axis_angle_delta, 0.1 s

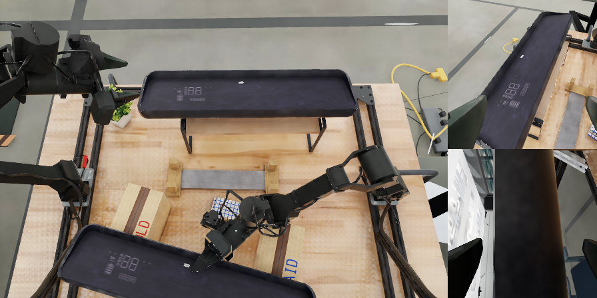R -234 75 168, -67 74 -7, 4 -6 -100, 79. L 124 218 415, 36 -78 -51, -92 -40 -3, 80. Camera -305 13 1015, 41 0 -91, 0 -100 0

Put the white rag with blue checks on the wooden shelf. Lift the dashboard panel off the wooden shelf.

right position: 2.9 -2.0 -0.2; rotation: -0.17 -0.73 -0.66 1.0; gripper: 8.0
left position: 1.1 -3.4 -1.5; rotation: 0.75 -0.64 0.14 8.2; gripper: 8.1
